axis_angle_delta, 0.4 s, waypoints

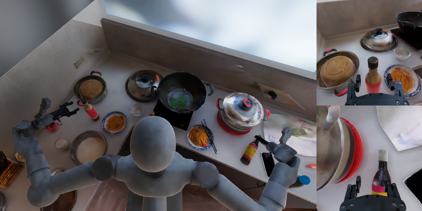R 274 -659 112, 58 -9 -81, -53 -79 -29, 48. L 348 535 256, 76 -57 -31, -60 -80 -1, 60. Camera -130 -17 1145, 51 3 -86, 7 -100 1

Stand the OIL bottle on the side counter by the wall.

right position: 2.7 -5.0 -2.3; rotation: 0.06 0.98 -0.18 9.7; gripper: 4.8
left position: 0.0 0.0 0.0; rotation: -0.51 0.86 -0.04 0.1; gripper: 6.0
